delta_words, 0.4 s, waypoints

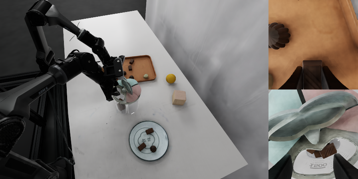R -79 512 359, 39 91 16, 19 9 -98, 46. L -115 661 561, 28 96 -5, -20 0 -98, 20. Camera 681, 0 82 57, 100 0 0

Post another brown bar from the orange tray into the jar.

R right 11 up 20 near 45 tipnear 5 ccw 15 tipleft 1 open 9 L left 2 up 47 near 14 cw 3 tipright 1 close 12
